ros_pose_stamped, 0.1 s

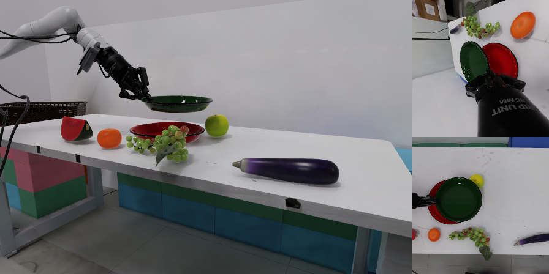R 465 188 135, 43 -60 -67, -38 56 -74, 7. Camera 99 -639 203, 57 79 -22, 81 -59 0
pose: {position: {x: 0.4646, y: 0.1885, z: 0.1349}, orientation: {x: -0.272, y: 0.874, z: -0.384, w: 0.124}}
gripper: {position: 0.0073}

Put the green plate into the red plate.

pose: {position: {x: 0.4602, y: 0.2143, z: 0.1224}, orientation: {x: -0.274, y: 0.873, z: -0.385, w: 0.123}}
gripper: {position: 0.0000}
